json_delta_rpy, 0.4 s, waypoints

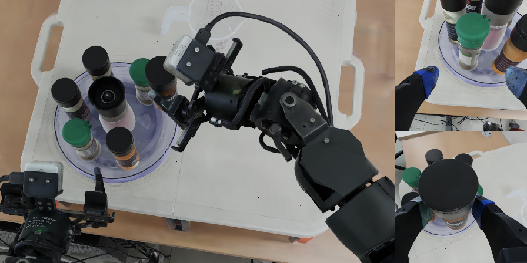R 333 50 216, 28 82 -50, 95 -33 0, 38. L 215 173 115, 85 5 -53, 5 -100 0, 75. Camera 58 -42 911, 29 5 -96, 16 -99 0

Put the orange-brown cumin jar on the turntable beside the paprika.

{"right": {"position": {"x": -7.7, "y": 19.7, "z": -48.3}, "rotation": {"roll": 0.0, "pitch": 0.3, "yaw": 0.8}, "grip": 0.00}, "left": {"position": {"x": 0.2, "y": 0.0, "z": 0.1}}}
